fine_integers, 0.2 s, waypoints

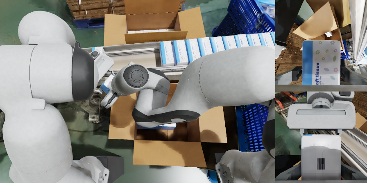R 337 177 182, 25 32 -92, 79 -62 0, 47. L 375 227 146, -57 -72 -41, 78 -62 0, 78. Camera 49 80 906, 35 1 -94, -4 -100 -3
33702,17727,18227,-26148,-12717,-5468,4749,37513,22667,14575,20684,10050,-13483,7800

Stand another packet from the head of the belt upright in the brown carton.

32682,17269,17727,-26166,-12728,-5496,4369,39636,25581,15575,20712,9989,-13513,7779
